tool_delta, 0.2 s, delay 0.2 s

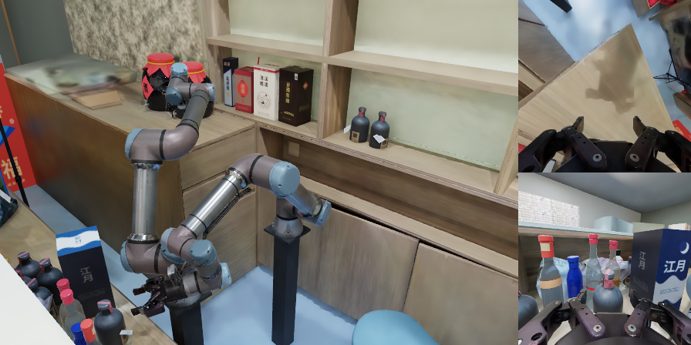R -407 955 945, -96 21 -20, -21 -1 98, 81. L -401 666 1953, -13 87 47, -98 -2 -22, 88. Camera 1119, 0 46 89, 100 0 0

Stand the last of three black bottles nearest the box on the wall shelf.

R501503568500500500479 L500500500
